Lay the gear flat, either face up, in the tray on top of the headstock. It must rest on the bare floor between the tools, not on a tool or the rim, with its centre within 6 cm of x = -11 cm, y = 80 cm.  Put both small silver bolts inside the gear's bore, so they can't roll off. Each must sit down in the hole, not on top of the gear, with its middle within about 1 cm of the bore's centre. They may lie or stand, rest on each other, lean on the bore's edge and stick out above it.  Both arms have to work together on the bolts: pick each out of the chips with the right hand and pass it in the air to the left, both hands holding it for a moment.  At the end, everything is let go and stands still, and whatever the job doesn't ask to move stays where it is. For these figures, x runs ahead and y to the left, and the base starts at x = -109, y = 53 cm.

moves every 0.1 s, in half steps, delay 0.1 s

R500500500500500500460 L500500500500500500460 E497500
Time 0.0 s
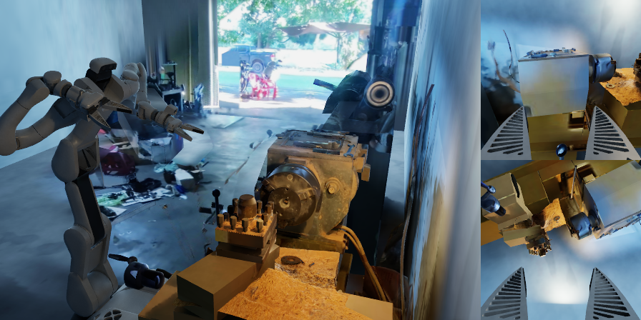C520 R385609658587538467546467583119e264637657 L449664779589532467465501407119e357589879 E500527

R500500500500500500460 L500500500500500500460
R500500500500500500460 L500500500500500500460
R500500500500500500463 L500500500500500500460
R500500500500500500473 L500500500500500500460
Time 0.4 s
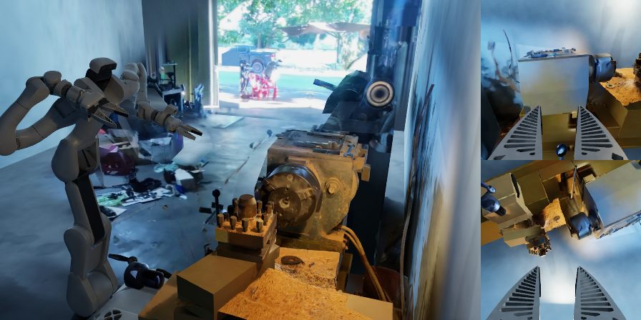C520 R385609658587538467546467583055e264637657 L449664779589532467465501407054e357589879 E500527

R500500500500500500494 L500500500500500500479
L500500500500500500494
hold
hold
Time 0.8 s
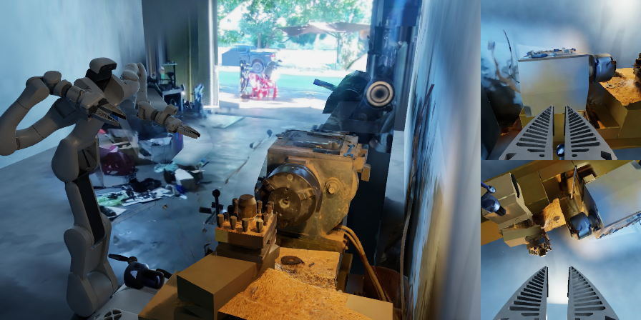C520 R385609658587538467546467583037e265637657 L449664779589532467465501407020e357589879 E500527

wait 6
R500498500e500502500
R503496501501498497500e504504499
R506492504503496497500e507508497
R508486505502496495500e512510493
R512482508504494492500e518516491
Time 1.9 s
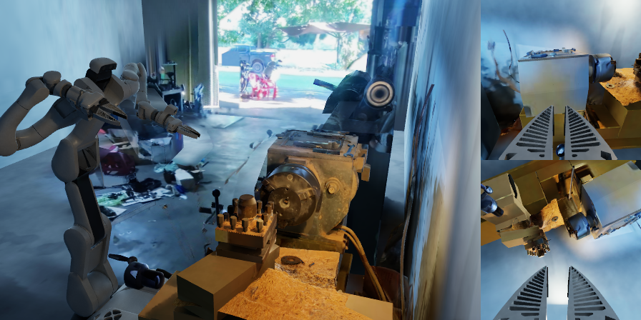C520 R386609659588537470543465583037e266639656 L449664779589532467465501407020e357589879 E500527

R515476512504492488500e522522490
R518470513504490488500e526524488
R520468514504488488500e530522484
R521466518505486485500e536524482
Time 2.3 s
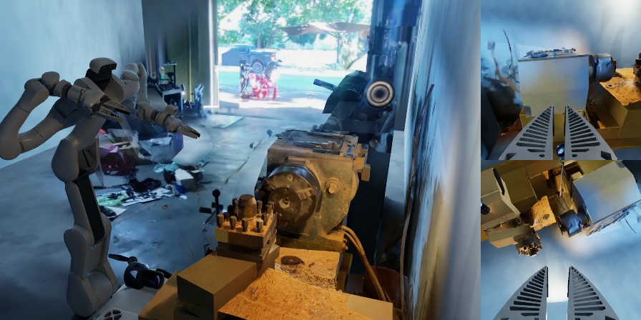C520 R389605661591533476536459584037e270642654 L449664779589532467465501407020e357589879 E500527

R523462521504484483500e541528483
R525458521506484483500e544526481
R526454524506482483500e549524477
R527452526506480483500e555522475
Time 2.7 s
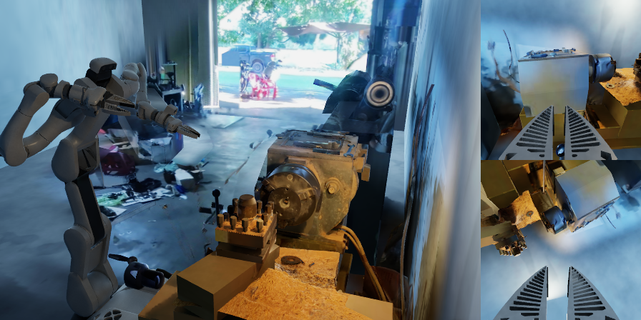C520 R395599665596524489522452585037e278647651 L449664779589532467465501407020e357589879 E500527

R528450528506480483500e559522474
R526448531506480483500e563520474
R527446533504478482500e567518475
R528444534504476482500e572516475
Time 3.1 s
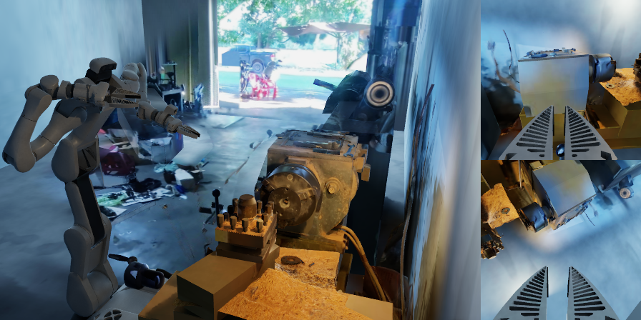C520 R401591671599514505504445584037e290651646 L449664779589532467465501407020e357589879 E500527

R529446538504476483500e574510475
R530446540503474484500e576506476
R531446542501474485500e578502475
R529446545501474485500e579496477
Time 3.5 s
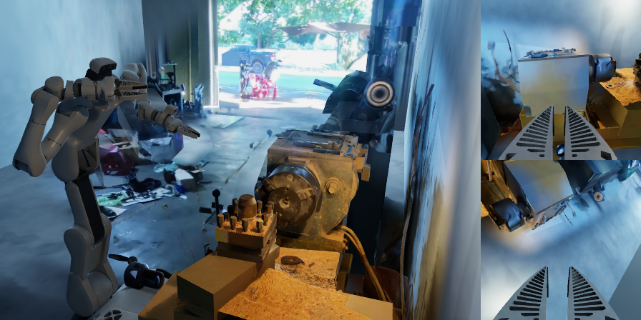C520 R408582679597504523483443580037e305653641 L449664779589532467465501407020e357589879 E500527

R530448551499474485500e580492479
R532454552498474488500e582486478
R534456556497474491500e580480479
R534460558495476491500e578474480
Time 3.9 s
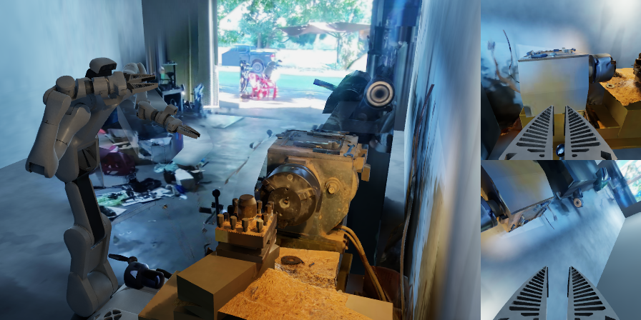C520 R416575690591498542464444575037e321652637 L449664779589532467464501407020e357589879 E500527

R535464560493476492500e577470482
R534470562492476495500e573464484
R536476561490478495500e568458483
R538484561488480496500e565454484
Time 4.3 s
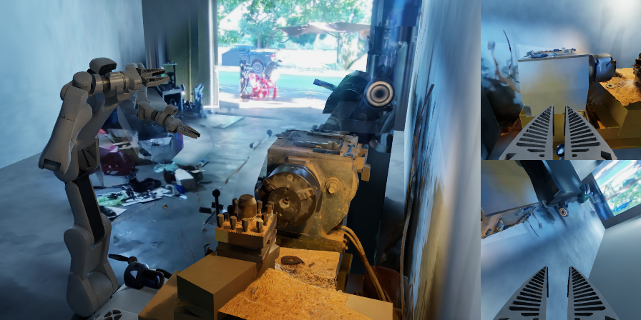C520 R424571703582498557451447569037e335646634 L449664779589532467464501407020e357589879 E500527

R539492560485482499500e561450486
R542498557484484502500e558444485
R542502550484486502500e551442487
R545510545482488503500e544442488
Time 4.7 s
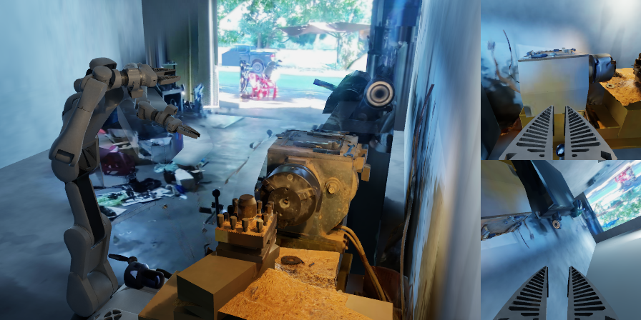C520 R434573715573507568443452567037e347637631 L449664779589532467464501407020e357589879 E500527

R546520538480490503500e539440490
R547524529480492503500e533440490
R549532518479496506500e526438490
R550536507479498506500e522436490
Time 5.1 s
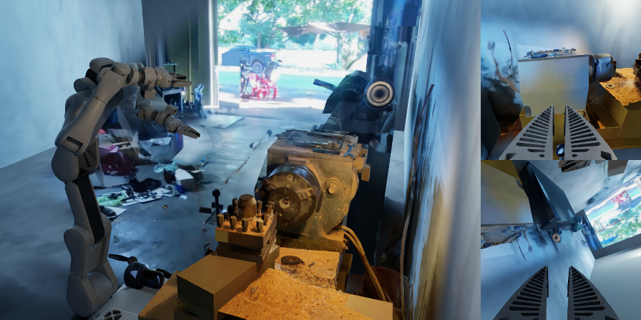C520 R446584724567522571441458569037e355625629 L449664779589532467464501407020e357589879 E500527

R549538494479500506500e515436490
R551544481478502508500e511436489
R551544466478506508500e507436491
R548540452479508508500e499438492
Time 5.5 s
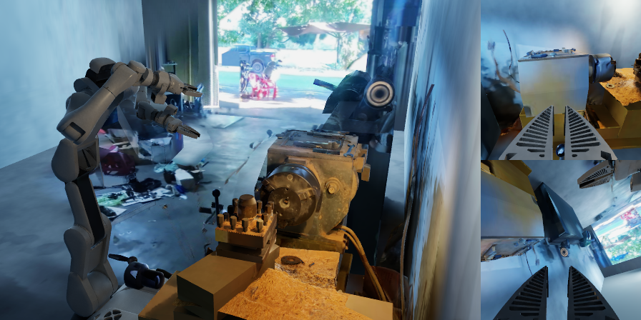C520 R456595722565537567445463575037e357615628 L449664779589532467464501407020e357589879 E500527

R546540440479510508500e495442491
R543538426479512508500e491442493
R537536416480512510500e486444492
R533534405482514509500e480448492
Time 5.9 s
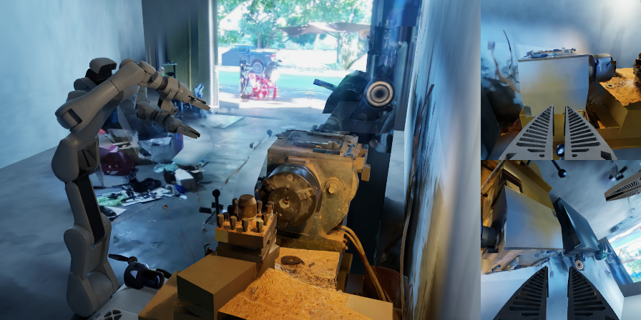C520 R465609710565552556454469583037e356605626 L449664779589532467464501407020e357589879 E500527

R528528398483516506500e476452492
R521526390484516508500e472456493
R514522384486518507500e473458495
R508516379488518507500e468462495
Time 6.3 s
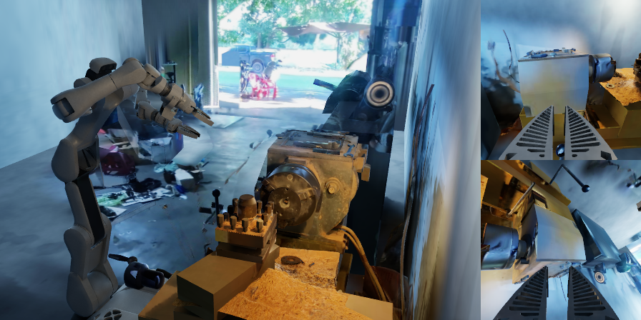C520 R470621685566564539468477592037e351595625 L449664779589532467465501407020e357589879 E500527

R500516379489518506500e466466495
R493512379489520506500e466468495
R485510380492520507500e467472497
R479508382492518507500e468474499
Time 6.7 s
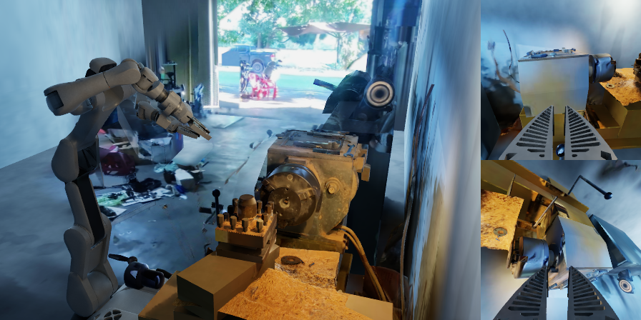C520 R469628664565571527480481596037e345590624 L449664779589532467465501407020e357589879 E500527

R474508386494518507500e468478499
R470506392496518506500e466482500
R468506397496518506500e466484500
R464506404496516506500e468486499
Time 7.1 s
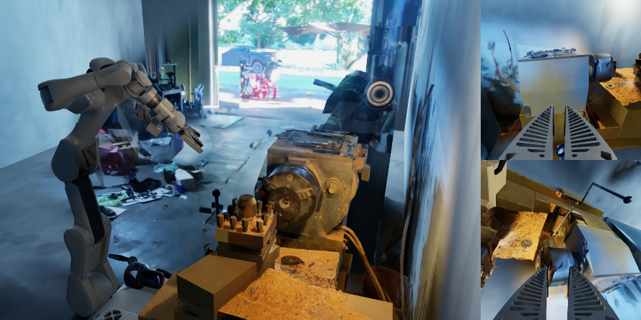C520 R463634641562576516494484599037e338587624 L449664779589532467465501407020e357589879 E500527

R463506411498516505500e468490501
R461506418500516504500e468494501
R459506425499514503500e470496500
R460506432499512503500e473496502
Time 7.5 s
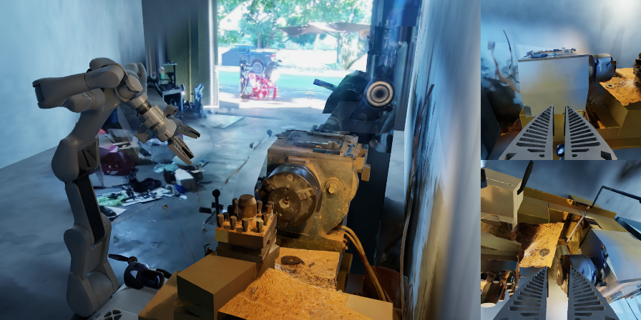C520 R454639623559580508507485599037e333586624 L449664779589532467465501407020e357589879 E500527

R462504439501512504500e477496502
R465504447501510504500e481496501
R467506452501508502500e481498501
R470504460501508502500e482500503
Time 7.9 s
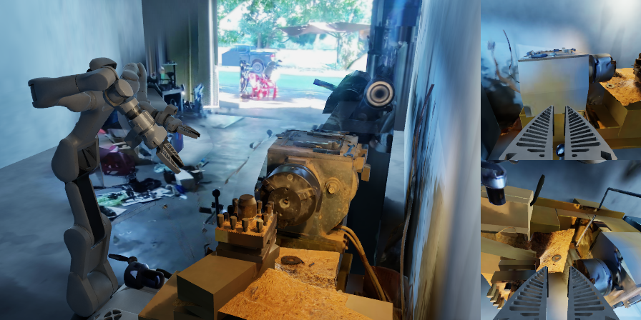C520 R446643611557582504515485598037e328585624 L449664779589532467465501407020e357589879 E500527

R475500469501508502500e487500500
R478502474501506502500e490500502
R483504477e490500502
R488498485500504500500e494498500
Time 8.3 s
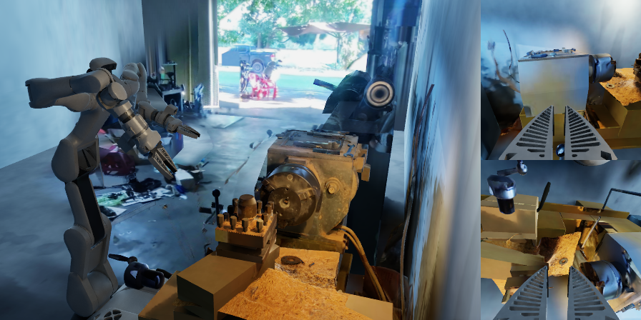C520 R441645605555583502520485597037e325586624 L449664779589532467465501407020e357589879 E500527

R495494493e498498501
R500494500e500498500
R501496502
R503494501
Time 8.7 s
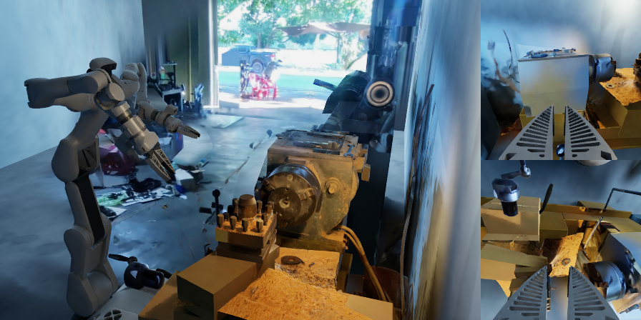C520 R440646603555584500521486597037e324586624 L449664779589532467465501407020e357589879 E500527

R503494503
R503494503
R503494503
R503496503
R501496504
R501496504
R501496504
R501496502
R501496502
R501496502
R501496502
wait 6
B505500501
B510499503
B515499505
B519499506
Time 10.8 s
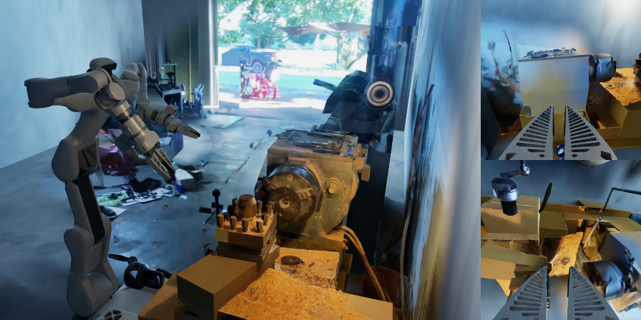C520 R441645603555583501521485597037e325586624 L450664779589532467465501406020e358589879 E500527

B521498507
B522498507
B522498507
B522497507
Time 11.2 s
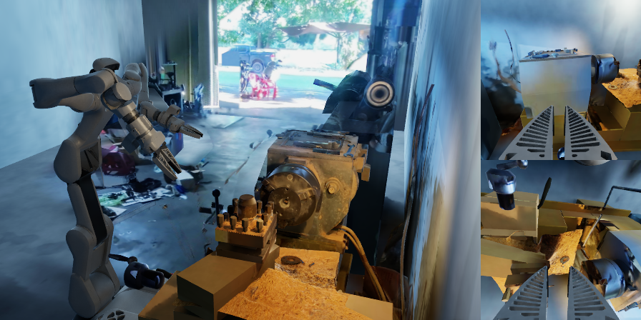C520 R447645603555583501520485597037e331586622 L453664779589532468466501406020e360589877 E500527

B522497508
B522497508
B522496507
B523496507
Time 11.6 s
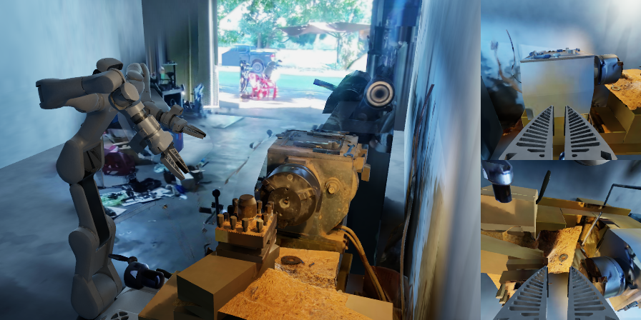C520 R454645603555583502518485597037e337586620 L458664779590532469467501405020e363589876 E500527

B523496507
B523496507
B522496507
B522496507
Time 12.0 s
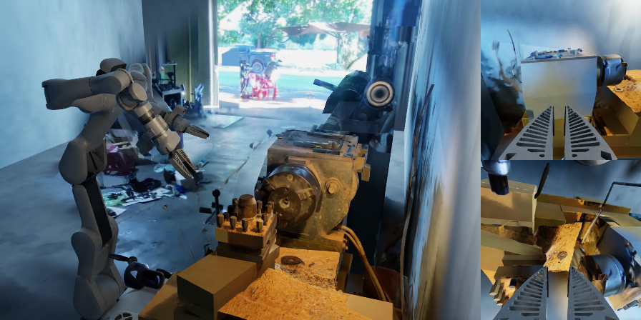C520 R461645603555583503517485597037e344586618 L462664779590532471469501405020e366589874 E500527

B522496507
B522496507
B522496507
B522496507
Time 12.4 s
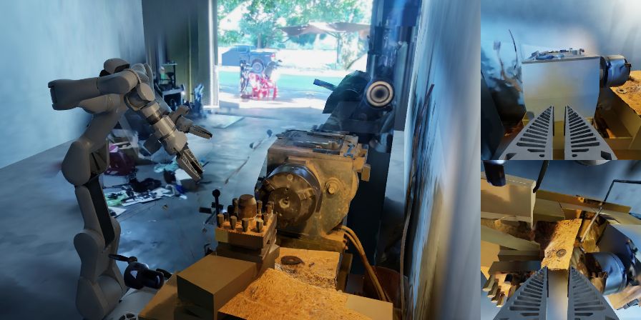C520 R467645602555583504516485598037e350586616 L466664779590532472470501405020e368589872 E500527

B522496508
B522496508
B522496507
B522496507
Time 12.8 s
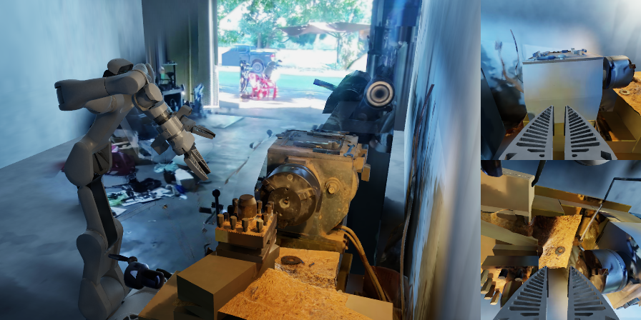C520 R474645602555583505514485598037e356586614 L470664779591532473471501404020e371589871 E500527

B522496507
B522496507
B522496507
B522496507
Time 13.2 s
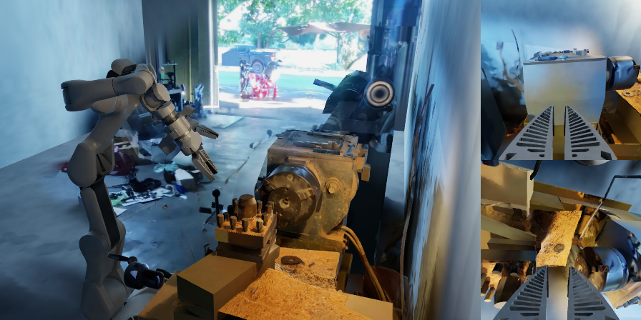C520 R480645602555583505513485598037e363586613 L474664778591532475473501404020e374589869 E500527

B522496507
B522496507
B522496507
B522496507
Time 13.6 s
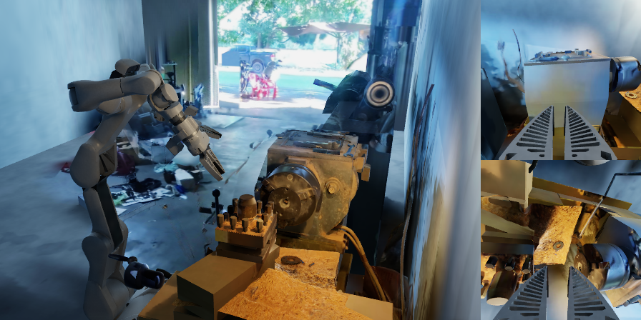C520 R487645602555583506511485598037e369586611 L478664778592532476474501403020e377589868 E500527

B522496507
B522496508
B522496508
B522496507
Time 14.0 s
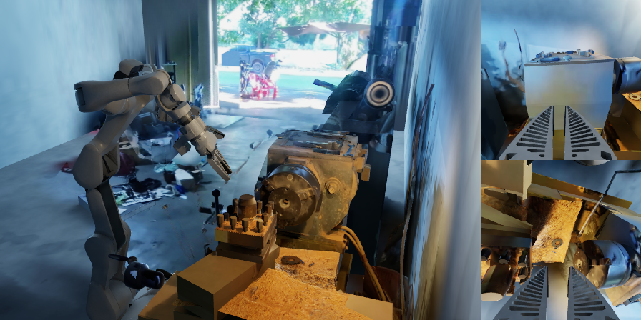C520 R493645602555583507510485598037e376586609 L482664778592532477476501403020e379589866 E500527

B522497507
B522497507
B522497507
B522497507
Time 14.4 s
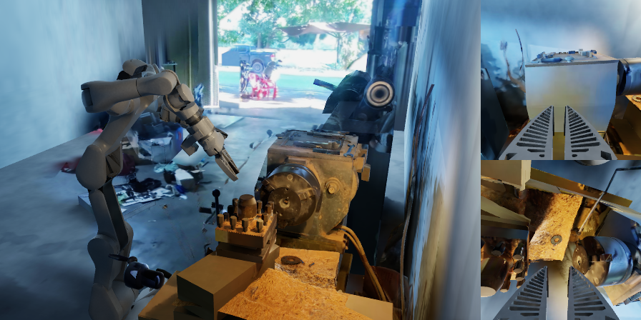C520 R501645602555583508508485599037e383586607 L487664778592532479477501403020e383589864 E500527

B522497507
B522498507
B522498507
B522498507
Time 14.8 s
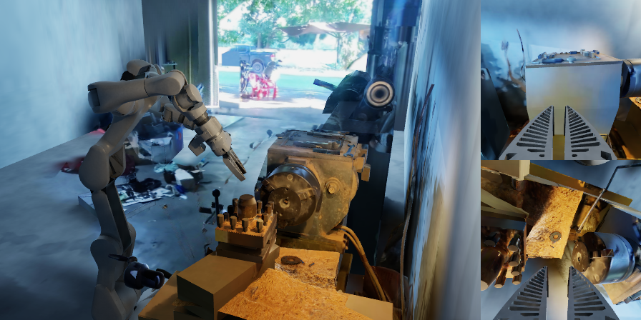C520 R506645602555583509507485599037e389586606 L490664778593532480478501402020e385589863 E500527

B523498507
B523499508
B523499508
B523500507
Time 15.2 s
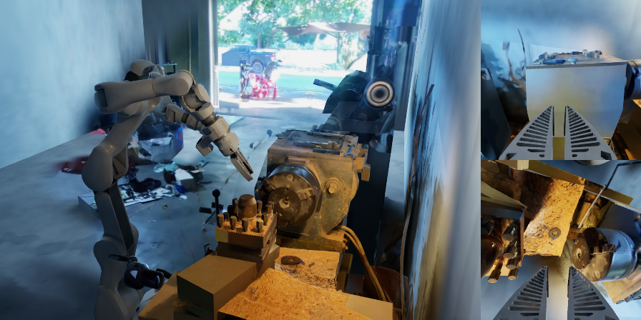C520 R513645602554583509506485599037e395586604 L494664777593532481480501402020e388589861 E500527

B522500507
B522500507
B522500507
B523500507
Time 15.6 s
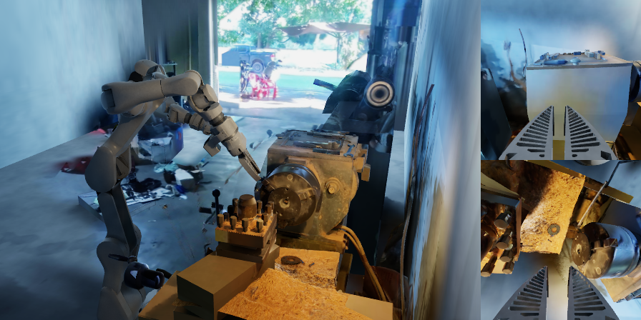C520 R519645602554583510504485599037e402586603 L498664777593532483481501402020e391589859 E500527

B523501507
B523501507
B523501507
B523501507
